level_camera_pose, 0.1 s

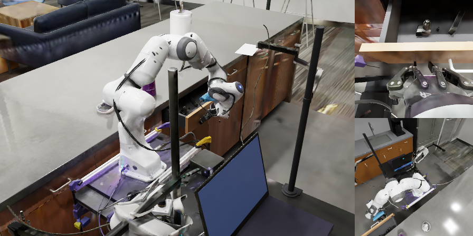R 149 1150 1869, -50 79 34, 61 4 79, 45. Camera 1029, 0 52 86, 100 0 0
R537788717450579534561504579045

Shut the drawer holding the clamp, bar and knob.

R522780732439565546560500580045
